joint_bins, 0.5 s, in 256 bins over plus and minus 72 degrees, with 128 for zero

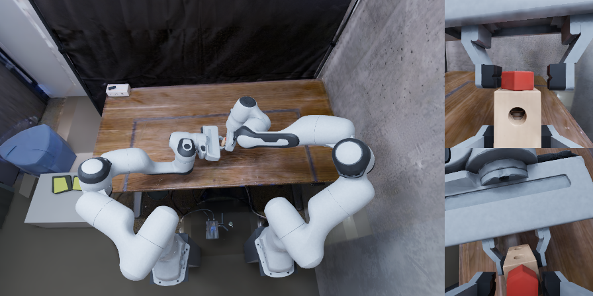R joints 116 -51 -98 -132 -48 131 15, 482 -61 192, -5 28 -96, 98 -17 -10, 38. L joints 58 84 -70 -134 -1 167 146, 482 -47 143, 0 -97 -26, -100 -2 6, 29. Camera -108 5 1221, 46 -3 -89, -7 -100 0

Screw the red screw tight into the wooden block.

128 129 128 128 128 128 128 125 128 128 128 128 128 128 128 61
